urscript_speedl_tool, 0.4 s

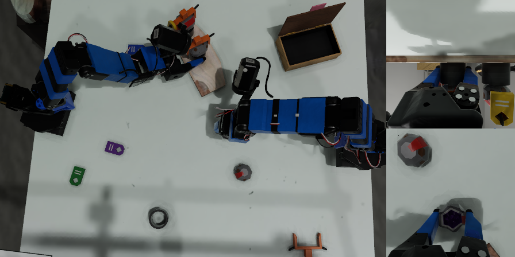R 80 687 108, 0 100 -1, -99 0 16, 35. L 8 694 284, 85 41 34, -37 1 93, 37. Camera 722, 0 99 16, 100 0 0

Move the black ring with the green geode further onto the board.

speedl(in_tool([0.000, -0.002, 0.024, -0.01, 0.00, 0.00]), a=5) # right
rq_move(255) # right
speedl(in_tool([0.000, 0.000, 0.000, 0.00, 0.00, 0.00]), a=5) # left
rq_move(194) # left
